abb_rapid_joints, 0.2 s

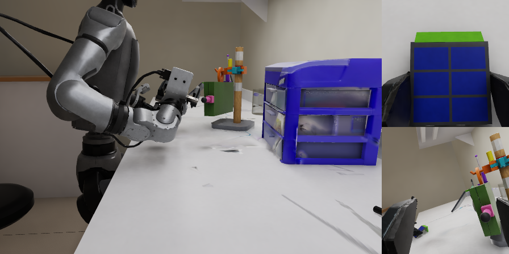R joints 12 -35 20 -14 62 -20 63, 172 -66 162, 35 83 44, 92 -23 -31, 65. L joints 39 38 41 18 -45 -1 -37, 102 449 16, 84 23 -49, 26 -96 1, 60. Camera 85 -795 208, 14 97 -21, 99 -14 0
T_ROB_R: MoveAbsJ [11.8,-34.8,19.7,-13.9,61.7,-20.0,62.8], vmax, fine, tool0;
T_ROB_R: g_MoveTo 64.9;
T_ROB_L: MoveAbsJ [38.9,38.4,41.4,17.6,-44.8,-1.4,-36.7], vmax, fine, tool0;
T_ROB_L: g_MoveTo 59.5;

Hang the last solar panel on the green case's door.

T_ROB_R: g_MoveTo 65.8;
T_ROB_L: MoveAbsJ [38.5,38.3,41.3,18.1,-44.6,-1.9,-36.9], vmax, fine, tool0;
T_ROB_L: g_MoveTo 18.6;
